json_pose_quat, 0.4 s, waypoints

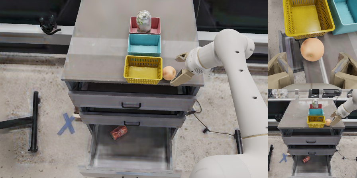R 654 -177 911, 20 55 -81, 97 -23 8, 104. Camera 144 -20 1627, 51 1 -86, 2 -100 0
{"arm": {"position": [0.654, -0.177, 0.911], "rotation": [0.158, -0.739, -0.600, -0.263], "gripper": 0.104}}

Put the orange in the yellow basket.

{"arm": {"position": [0.660, -0.154, 0.884], "rotation": [0.161, -0.738, -0.599, -0.264], "gripper": 0.077}}
